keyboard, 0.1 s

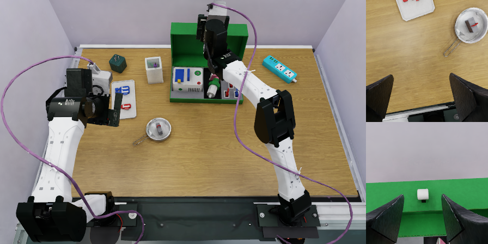R 105 691 809, 5 4 100, 100 3 -5, 54. L -248 743 440, 9 82 57, 99 0 -16, 82. Camera 947, 0 87 49, 100 0 0

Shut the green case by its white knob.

R> f1 w3 x1
